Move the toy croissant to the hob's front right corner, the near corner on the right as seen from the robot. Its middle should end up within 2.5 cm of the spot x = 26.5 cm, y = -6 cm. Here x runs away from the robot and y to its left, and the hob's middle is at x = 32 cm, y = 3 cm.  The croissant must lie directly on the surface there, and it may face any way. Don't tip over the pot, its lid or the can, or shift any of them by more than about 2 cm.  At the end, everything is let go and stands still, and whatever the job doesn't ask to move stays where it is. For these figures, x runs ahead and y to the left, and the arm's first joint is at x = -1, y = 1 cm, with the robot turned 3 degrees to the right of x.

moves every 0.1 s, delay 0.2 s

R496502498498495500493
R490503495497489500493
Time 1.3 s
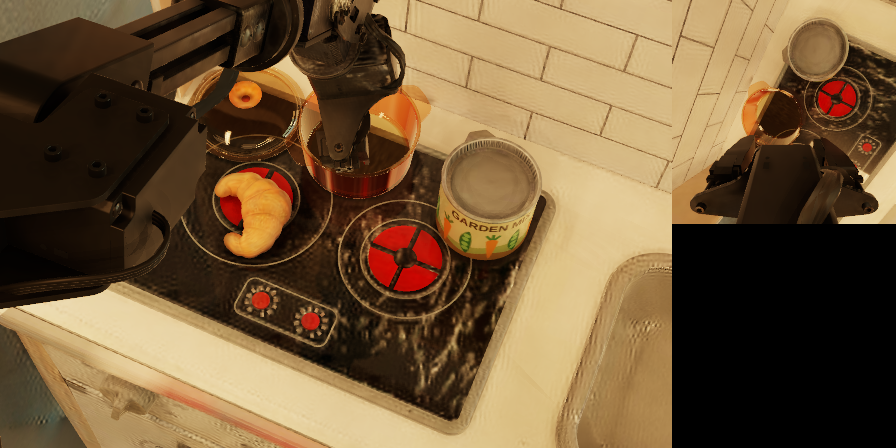C561 R502643352517595525492476597052

R481508492493478501500
R473513488490469501500
R466520484487462501500
R463524483485458502500
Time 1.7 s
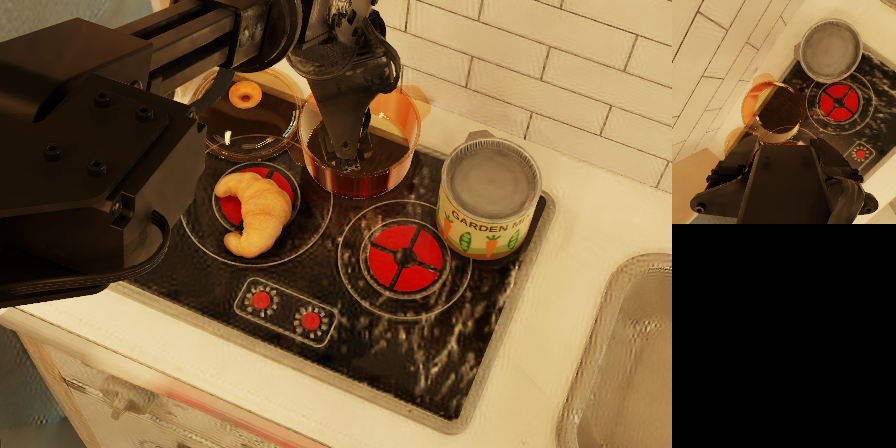C561 R499644351514596524471480594046

R469526486485460502500
R474528486486463502500
R482521490489474501500
R489514492492485501500
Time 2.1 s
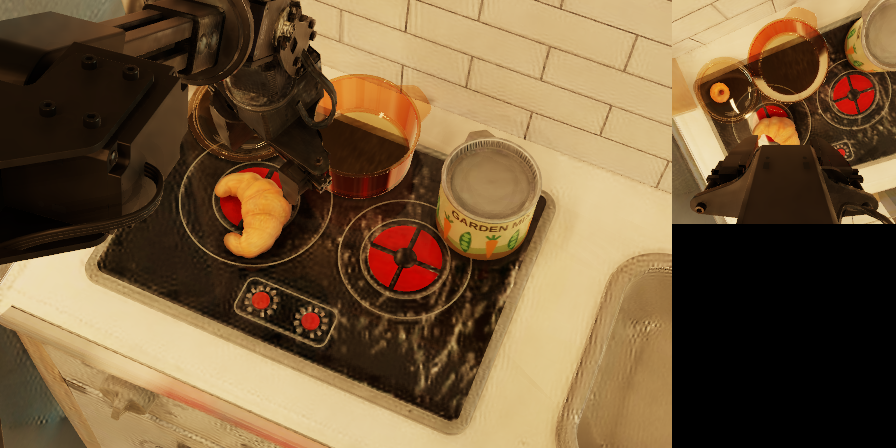C561 R488652346505599512424495565046

R493507495496492501500
R495503496497496501500
R496502497
R496501497
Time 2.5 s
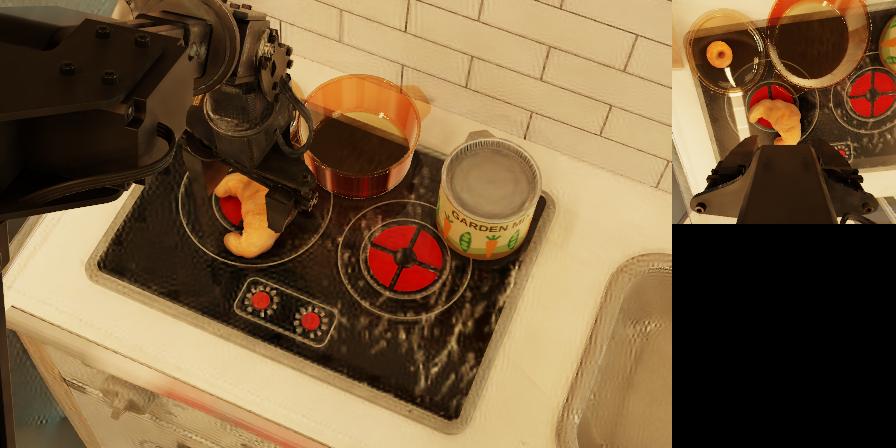C561 R484657344502600505414499551046

R496501497
R496501497
R498500498
R498500499
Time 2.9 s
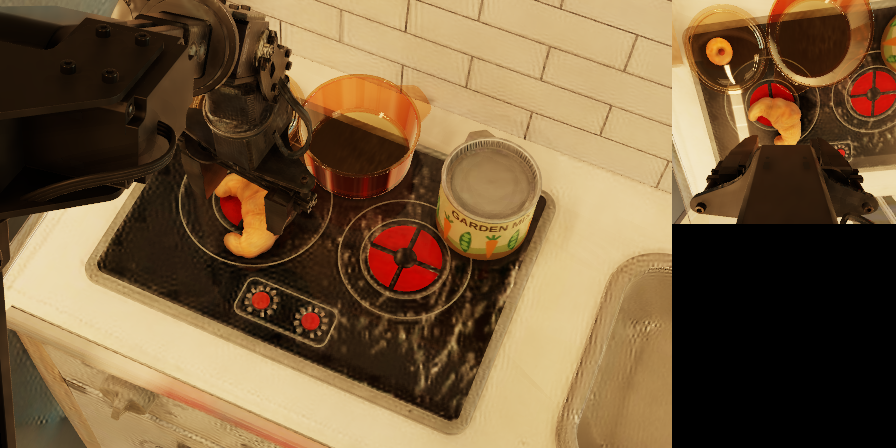C561 R484657343502600504413500550046

hold
hold
hold
hold
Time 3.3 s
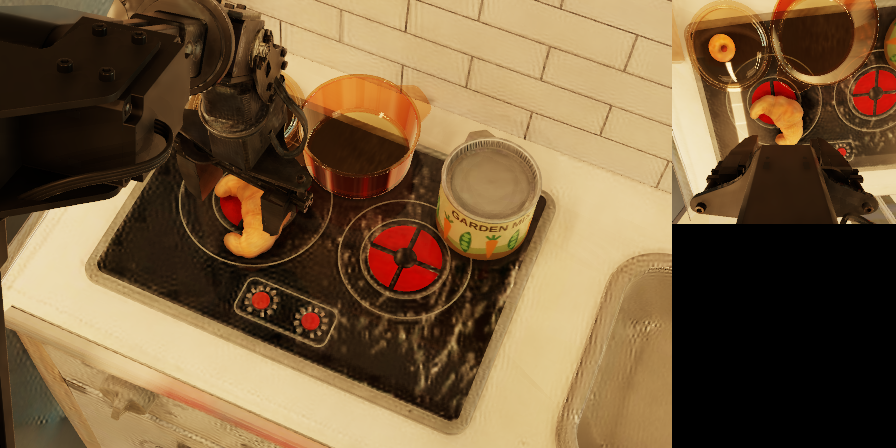C561 R483657343501600503413500549046

R500504499
R500509498
R499518498
R499525498
R500522498
R499518498
R500512499
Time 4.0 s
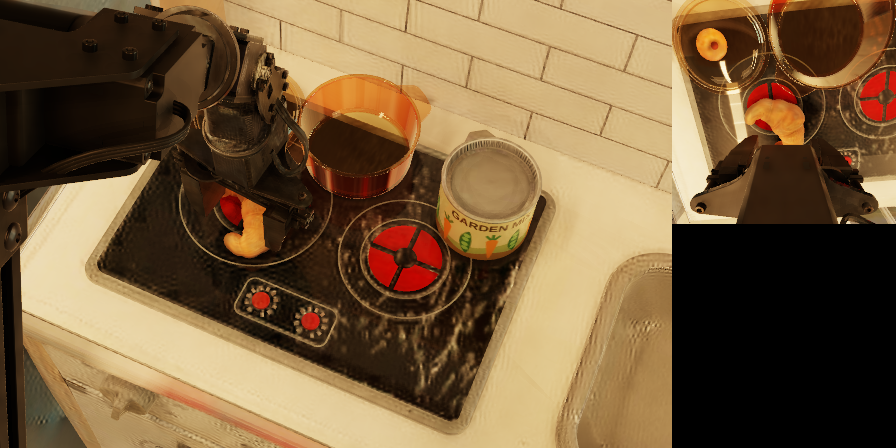C561 R483664343501600502413500549046

R500510500
R500506500501501500460
R500503501501501500460
R500501502501501500469
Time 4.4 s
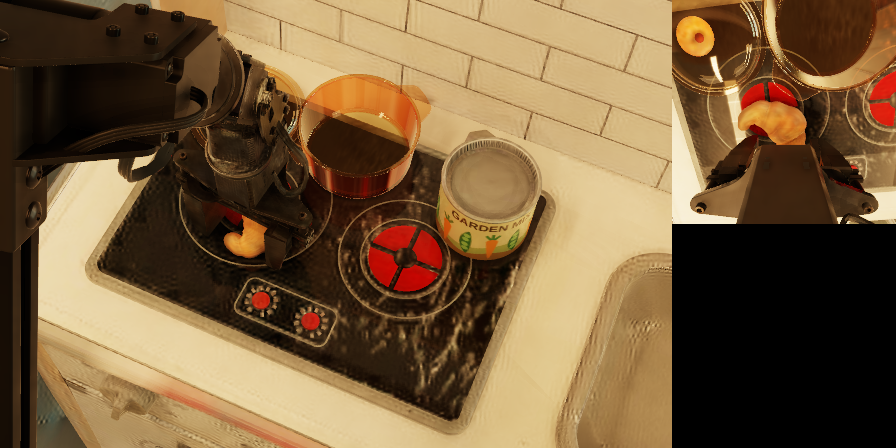C561 R483668342501600501412501548038

R500501501501501500472
R500501501501501500473
R499501501501501500473
R501495499
R502488497
R508481494
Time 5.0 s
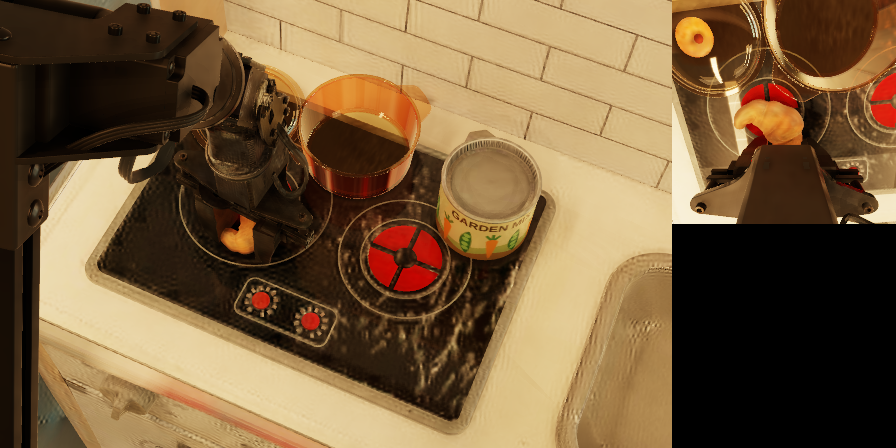C561 R483668342501600502412501548028

R513477488
R513480491
R511487493
R507492493
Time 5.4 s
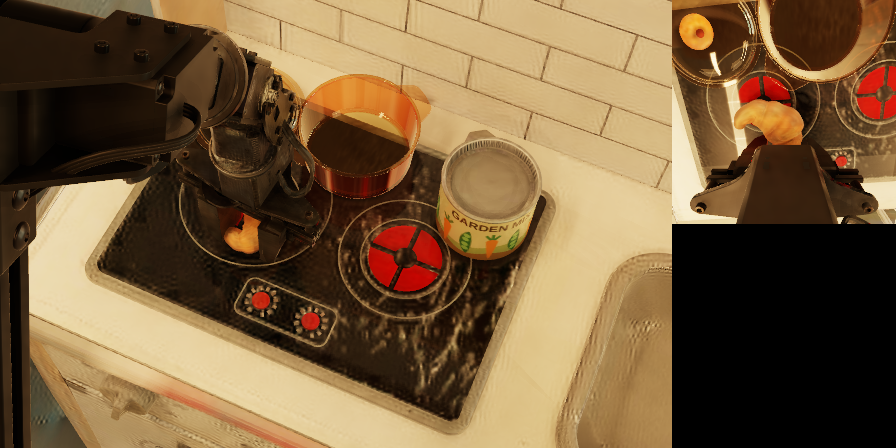C561 R485664340502600502412500547028

R505494495
R504495496
R503496497
R503496498
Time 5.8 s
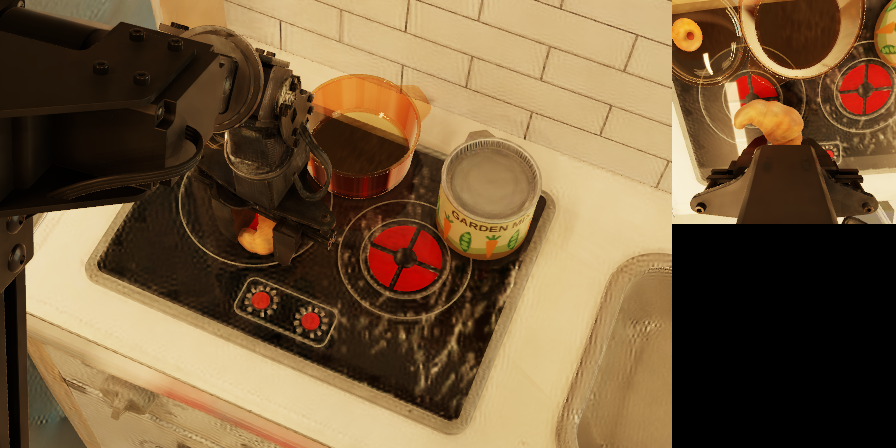C561 R487662339502600503412500548028

R503497498
R503497498
R502497498
hold
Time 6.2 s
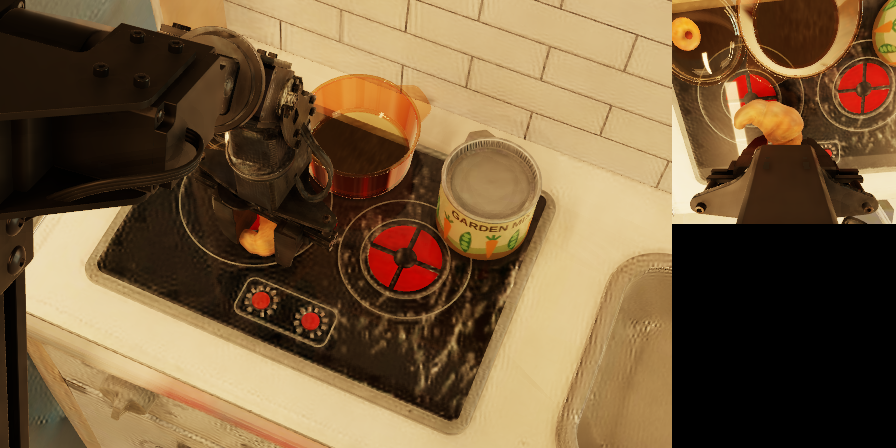C561 R487661338502600502412500548028

hold
hold
hold
R505499495
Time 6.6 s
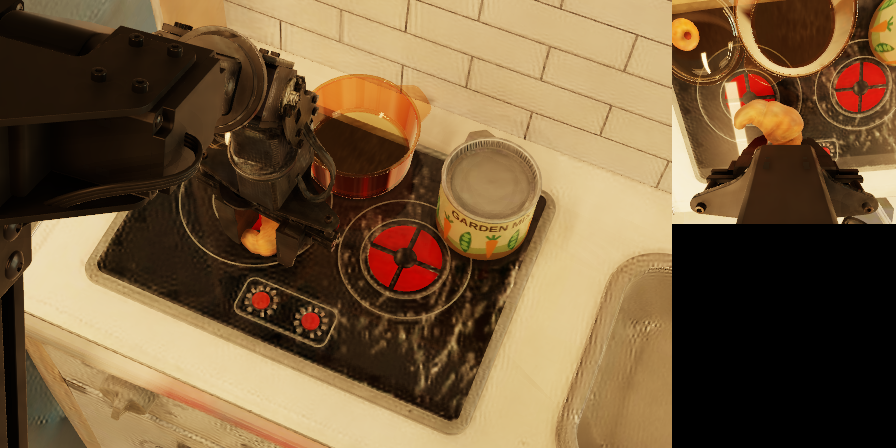C561 R488661338502600502413500549028

R510498491
R522498479
R533498470
R541503464
R543508463501503499490
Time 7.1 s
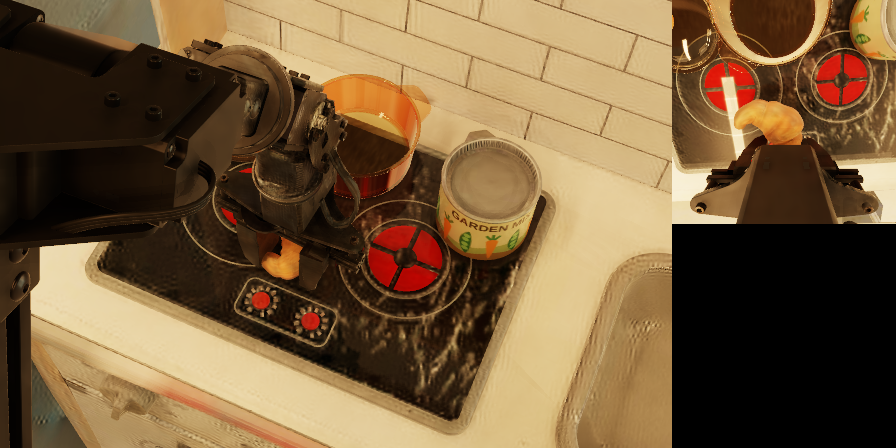C561 R493660332501600500411500546028

R533514471501503499490
R522519480500503500490
R511518490
R504517495
